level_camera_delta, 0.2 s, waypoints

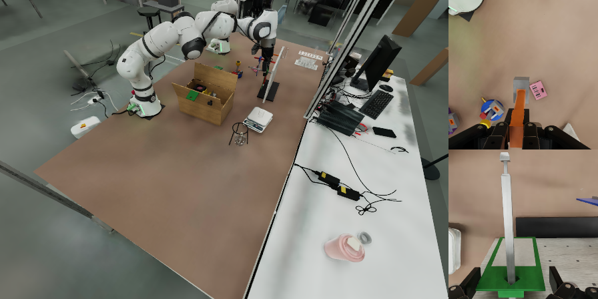R 336 664 1162, 18 98 -7, 35 0 94, 88. L 276 532 1635, 2 100 -9, 99 -1 12, 15. Camera 868, 5 81 59, 100 -7 0

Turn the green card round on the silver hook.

R502501496499503499460 L500500500500500500485
